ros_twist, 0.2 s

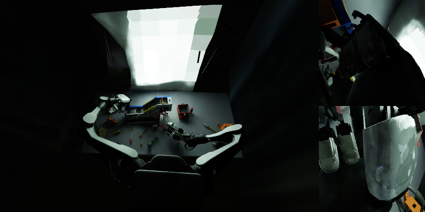R 354 -4 108, 78 61 14, -14 -5 99, 13, tips 31 91 72, 33 51 75, 27 73 8, 43 70 -3, 56 69 -17. L 439 338 103, -37 -38 -84, 88 -42 -20, 0, tips 28 -81 75, 28 -54 76, 22 -72 16, 38 -71 6, 54 -70 -5. Camera -198 31 1221, 54 4 -84, 9 -100 2

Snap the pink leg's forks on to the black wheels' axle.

right_twist: {linear: {x: 0.011, y: 0.031, z: -0.051}, angular: {x: -0.49, y: 0.30, z: -0.38}}
right_gripper: {position: 0.005}
right_thumb: {thumb_x: 0.001, thumb_y: -0.011, thumb_z: -0.003}
right_index: {index_x: 0.000, index_y: 0.010, index_z: -0.005}
right_middle: {middle_x: 0.000, middle_y: 0.000, middle_z: 0.000}
right_ring: {ring_x: 0.000, ring_y: 0.000, ring_z: 0.000}
right_little: {little_x: 0.000, little_y: 0.000, little_z: 0.000}
left_twist: {linear: {x: 0.000, y: 0.000, z: 0.000}, angular: {x: 0.00, y: 0.00, z: 0.00}}
left_gripper: {position: 0.000}
left_thumb: {thumb_x: 0.000, thumb_y: 0.000, thumb_z: 0.000}
left_index: {index_x: 0.000, index_y: 0.000, index_z: 0.000}
left_middle: {middle_x: 0.000, middle_y: 0.000, middle_z: 0.000}
left_ring: {ring_x: 0.000, ring_y: 0.000, ring_z: 0.000}
left_little: {little_x: 0.000, little_y: 0.000, little_z: 0.000}
